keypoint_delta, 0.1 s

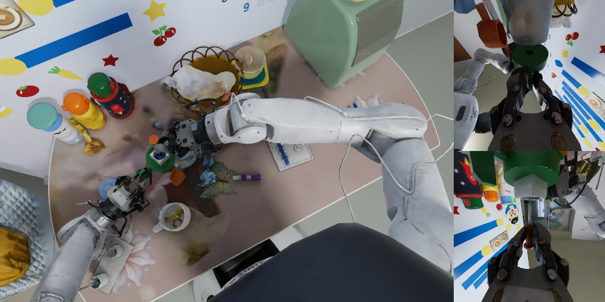R -177 677 195, -92 36 -16, 13 -9 -99, 11. L -229 762 137, 68 -7 73, -73 -1 68, 8. Camera 914, 0 97 26, 100 0 0

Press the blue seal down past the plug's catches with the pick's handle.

R502499504501499489498501512 L500500500506501495494500506
